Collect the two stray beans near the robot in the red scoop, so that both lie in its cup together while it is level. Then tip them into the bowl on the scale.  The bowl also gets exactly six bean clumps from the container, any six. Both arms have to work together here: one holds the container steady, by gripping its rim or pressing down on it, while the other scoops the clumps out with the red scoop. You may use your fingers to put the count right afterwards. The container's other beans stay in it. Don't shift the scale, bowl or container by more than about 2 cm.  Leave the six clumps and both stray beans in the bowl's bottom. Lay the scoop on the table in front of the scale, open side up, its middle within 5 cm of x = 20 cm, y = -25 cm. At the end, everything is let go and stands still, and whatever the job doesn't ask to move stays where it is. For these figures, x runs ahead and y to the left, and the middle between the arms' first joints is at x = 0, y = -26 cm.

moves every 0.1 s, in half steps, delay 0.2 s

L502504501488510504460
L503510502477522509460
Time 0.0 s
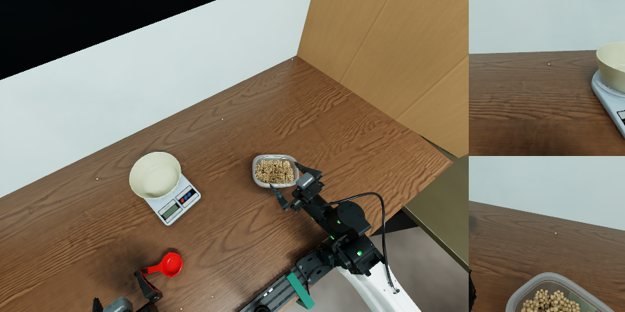C563 R535645312438506578575478562093 L433650243441515580581506558092

L509510508468534512473
L520496516467544517491
L529488522467552521495
L529488522468554522500
L527490521469552525500
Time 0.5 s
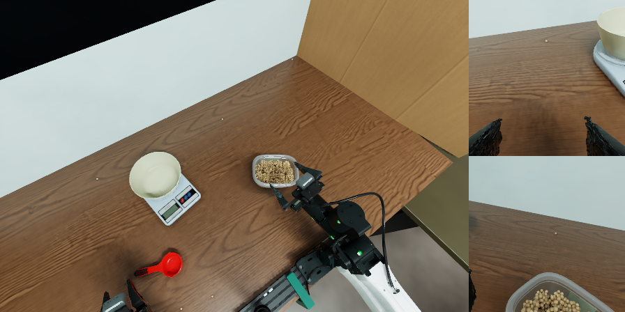C563 R535645312438506578575478562093 L431656242449530581586516549045

L524490521469552525500
L521490519471552526500
L515492517469550528500
L512494518471548529500
L509494518473548530500
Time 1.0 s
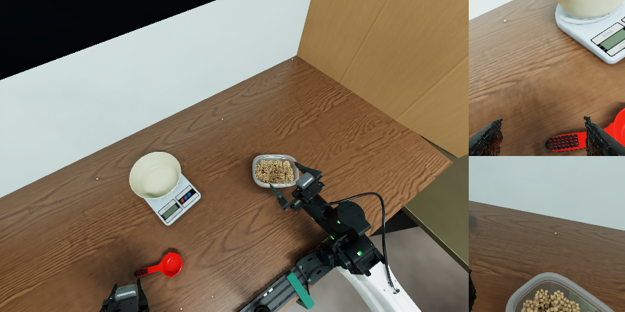C563 R535645312438506578575478562093 L435661244470548582594528518044

L506494516471546529500
L508496517472548527500
L505496518472548527500
L502500516471546529500
L499502516471544529500
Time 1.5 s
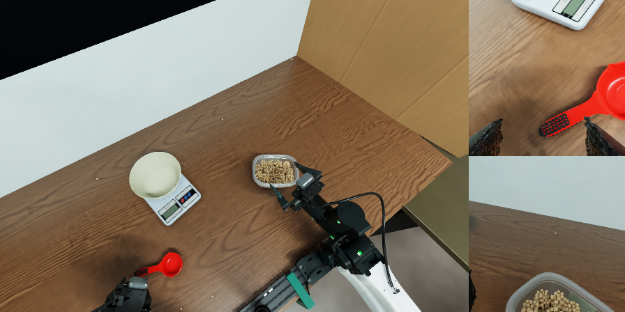C563 R535645312438506578575478562093 L438665245489567574592536482044

L497502515471542529500
L496504514469542528500
L494506513468542527500
L492508512469542525500
L491508513471540526500
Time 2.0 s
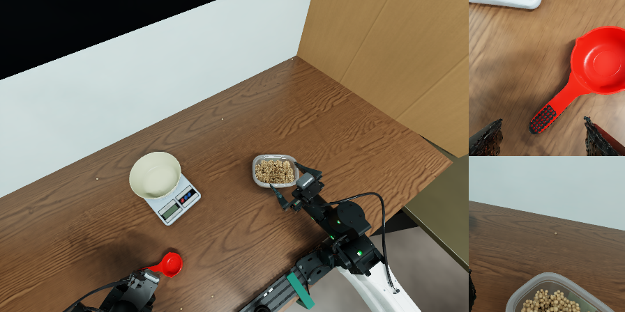C563 R535645312438506578575478562093 L440670246499581559581535453044

L491508513469540525500
L494508513468540522500
L491510513468540522500
L491510513470540523500
L491512513468540522500
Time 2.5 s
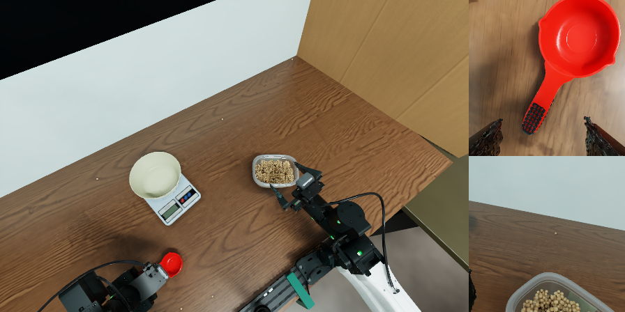C563 R535645312438506578575478562093 L441674247504593538562527427044

L491510513468540522500
L491510513469538520500
L489508512473534518500
L489506512480528515500
L489504512480528515500
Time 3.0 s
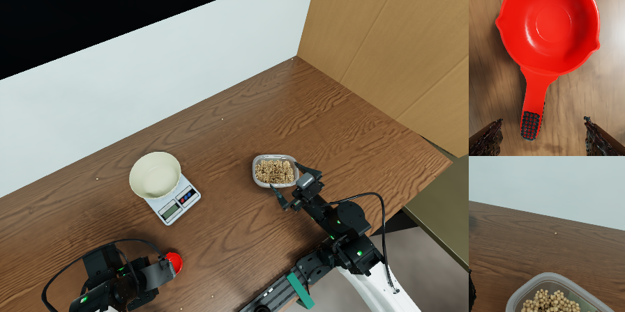C563 R535645312438506578575478562093 L442678248502599515540513409044

L493506514478528514500
L493506514479528513500
L491502513488520511500
L492496512494512508500
L492492512499508504500
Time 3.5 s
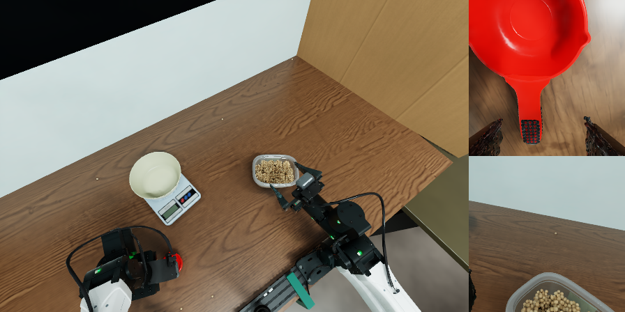C563 R535645312438506578575478562093 L442681248496600500524500403044

L494492513501506503500
L497494512
L497494512
L497496508
L499496504
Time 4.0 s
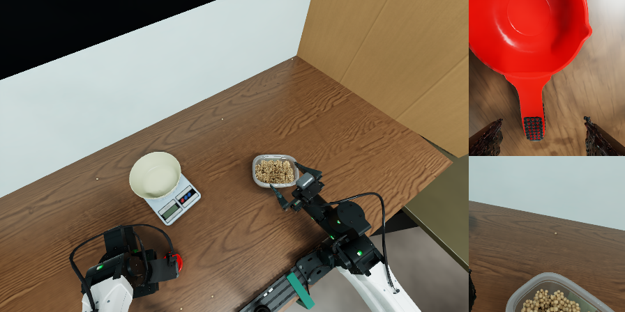C563 R535645312438506578575478562093 L441681249494600499521500402044

hold
hold
hold
hold
L498512503
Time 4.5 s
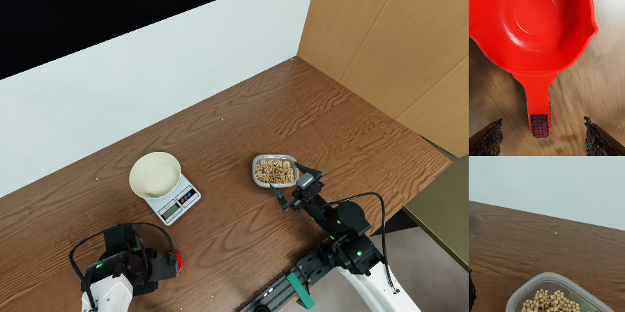C563 R535645312438506578575478562093 L441681250494600499520500402044

L497524505500496500500
L495536504
L495540504
L499540494498494499500
L503538485496494499500
L501534484497494498500
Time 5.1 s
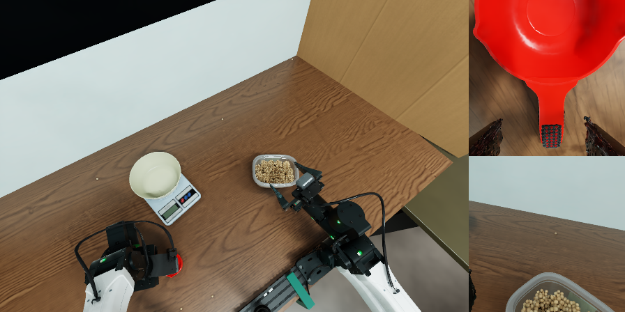C563 R535645312438506578575478562093 L440685252494600500520501402044

L501532484497494498500
L501530484497492498500
L501530484497492498500
L501530484498492499500
L501526484497494501500
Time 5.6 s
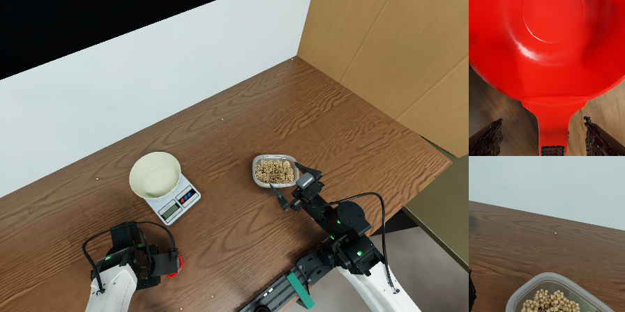C563 R535645312438506578575478562093 L440689252494600499520500402044

L502520482496494499500
L501514484497494498500
L501512484498492499500
L503512485498494499500
L502512487498494499500
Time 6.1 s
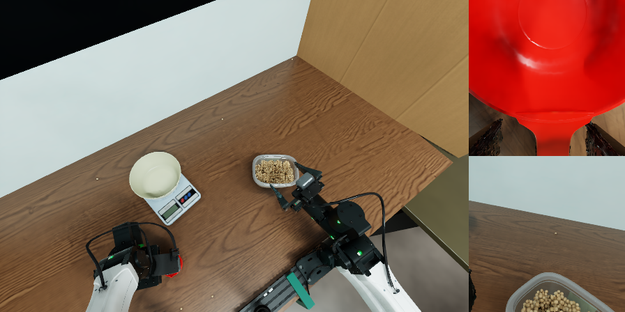C563 R535645312438506578575478562093 L440691252494600498520500402044

L501508488
L500504493
L499502494
hold
hold
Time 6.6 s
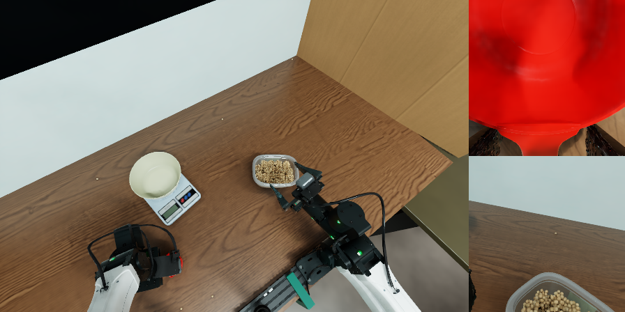C563 R535645312438506578575478562093 L440693250494600497522498403044

hold
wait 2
L499500502500500500460
L499500502500500500460
L500500500500500500480
L500500500500500500481
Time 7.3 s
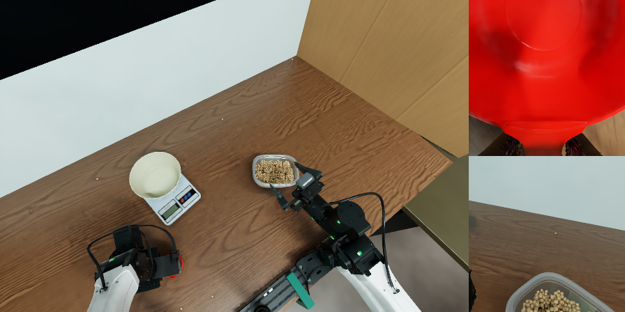C563 R535645312438506578575478562093 L440693250494600497523498403020

L500500500500500500481
L500500500500500500481
L501492503
L502486501
L502476504
L502468508
L504458512505494503490
L505450521508486506490
L512450518508472506490
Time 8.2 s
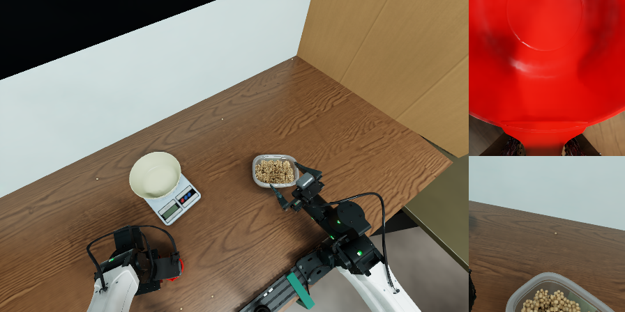C563 R535645312438506578575478562093 L441692248496600494524495403020

L522454517508464503490
L532460517508456503490
L535466519508452503490
L540476520508448503490
L542484521508446503490
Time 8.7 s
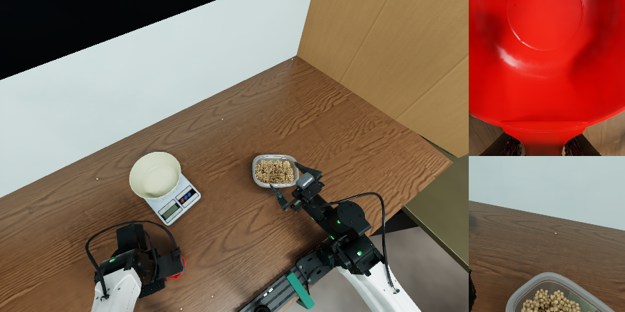C563 R535645312438506578575478562093 L446686248495600493544496410020

L542496516508446503490
L543504512506446502490
L530504506504460501490
L526510501503464499490
L524516500503466499490
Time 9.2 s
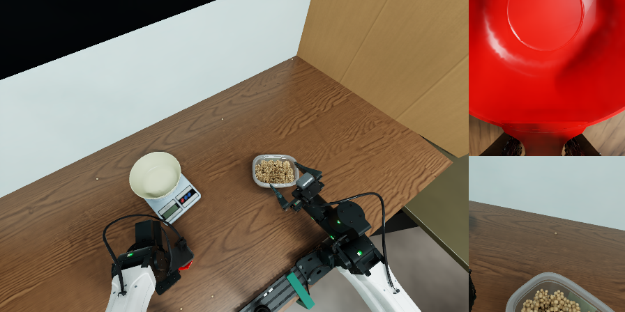C563 R535645312438506578575478562093 L453687249495600493569498427020

L528518497501468498490
L524514497499476497490
L519514496499480497490
L518516498501482496490
L521518495499482494490
